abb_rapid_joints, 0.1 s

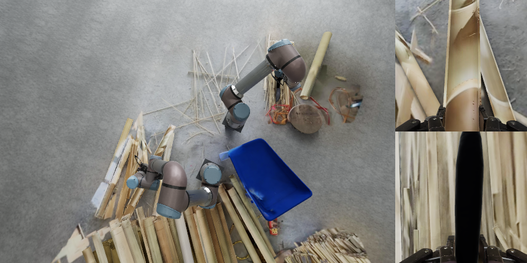R joints -34 -46 109 -153 -90 -232, -208 -783 53, 0 0 -100, -95 -32 0, 36. L joints 105 -63 125 -148 -104 -74, 430 418 133, 1 -24 -97, -100 -1 0, 46. Camera 116 208 1648, 7 -15 -99, -90 -44 0
T_ROB_R: MoveAbsJ [-33.8,-45.7,108.7,-153.3,-89.7,-231.9], vmax, fine, tool0;
T_ROB_R: g_MoveTo 36.1;
T_ROB_L: MoveAbsJ [105.1,-62.8,124.6,-148.0,-104.0,-74.4], vmax, fine, tool0;
T_ROB_L: g_MoveTo 46.2;

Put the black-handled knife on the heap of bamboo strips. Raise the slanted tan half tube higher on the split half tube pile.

T_ROB_R: MoveAbsJ [-33.8,-45.9,108.7,-153.2,-89.7,-231.9], vmax, fine, tool0;
T_ROB_R: g_MoveTo 56.0;
T_ROB_L: MoveAbsJ [105.0,-62.8,124.4,-147.8,-104.0,-74.4], vmax, fine, tool0;
T_ROB_L: g_MoveTo 70.5;
